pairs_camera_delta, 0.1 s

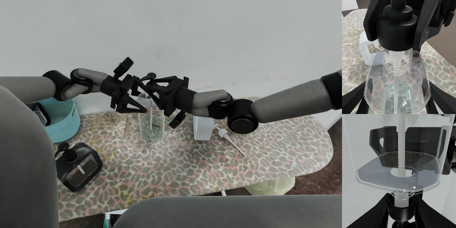R -56 -78 466, -85 -39 36, -52 60 -60, 29. L -74 -34 515, 90 42 10, -24 69 -68, 61. Base. Camera 509, 0 -70 -72

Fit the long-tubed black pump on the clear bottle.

R: position x=+1 y=+6 z=+6 rotation rx=-0.2 ry=+0.3 rz=+0.0 grip=-29 | L: grip=-11 | base forward=+0 left=+0 turn_left=+0.0
